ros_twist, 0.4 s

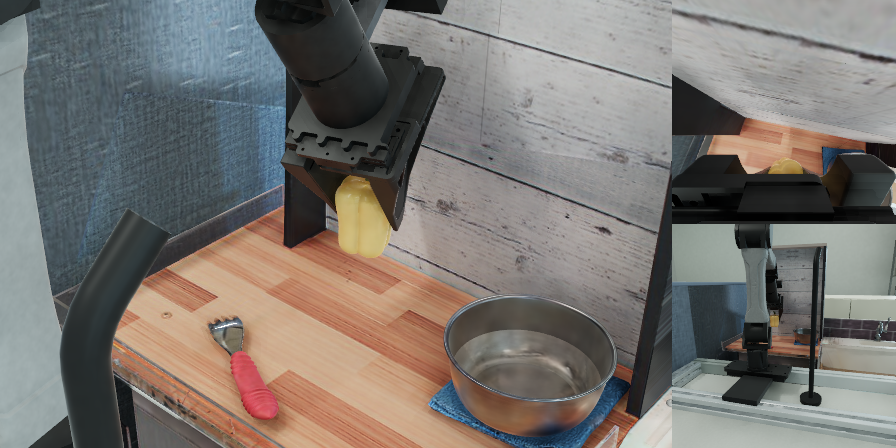R 362 63 99, 56 5 -83, 20 -98 7, 41. Camera -150 -364 487, 64 57 -51, 67 -75 0

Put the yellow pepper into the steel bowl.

twist: {linear: {x: 0.000, y: 0.000, z: 0.001}, angular: {x: 0.00, y: 0.00, z: -0.01}}
gripper: {position: 0.030}
